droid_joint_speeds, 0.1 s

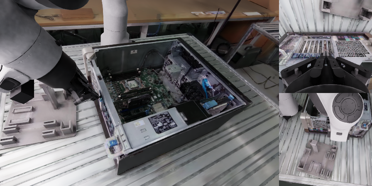R joints -53 10 51 -134 18 120 -3, 432 66 165, -29 40 -87, -82 -58 1, 2. Camera 669 199 492, -66 -1 -75, -19 97 15

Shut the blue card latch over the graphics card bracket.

[0.01, 0.01, 0.00, -0.03, 0.00, 0.04, 0.00, 1.00]
